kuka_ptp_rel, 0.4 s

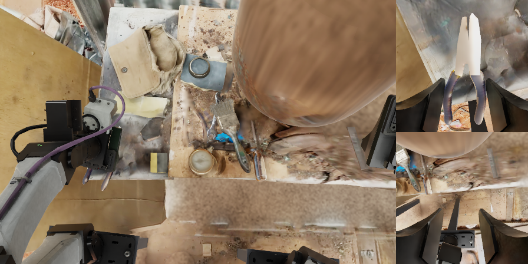R joints -20 66 90 -77 -12 -15, 223 -281 316, 63 0 -78, -1 -100 0, 49. L joints 8 69 29 -26 11 15, 219 239 28, 42 -13 -90, -18 -98 6, 56. Camera 55 1 778, 32 2 -95, 11 -99 1

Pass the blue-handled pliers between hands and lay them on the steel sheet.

R: PTP_REL {A1 0.00, A2 -0.10, A3 0.00, A4 0.00, A5 0.00, A6 0.00}
R: GRIP(49.6)
L: PTP_REL {A1 -0.12, A2 0.06, A3 -0.11, A4 0.27, A5 -0.23, A6 -0.45}
L: GRIP(15.4)
